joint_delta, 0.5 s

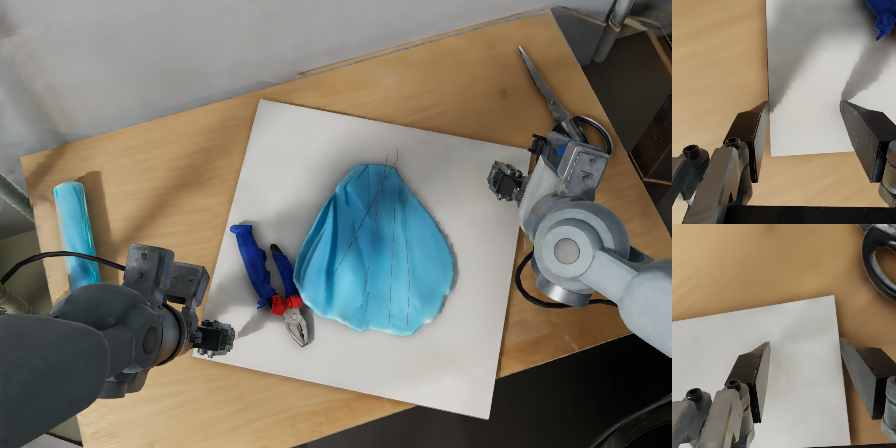R joints -27 39 -25 92 108 -8 52, 605 -322 18, 63 -12 -77, -44 -87 -23, 48. L joints -48 -67 126 -95 -137 16 -3, 493 115 17, 18 -28 -94, -46 -87 17, 47. Camera 166 46 1143, 35 -10 -93, -27 -96 0

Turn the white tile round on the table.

R524518489469486456460499 L501524489437472443447499
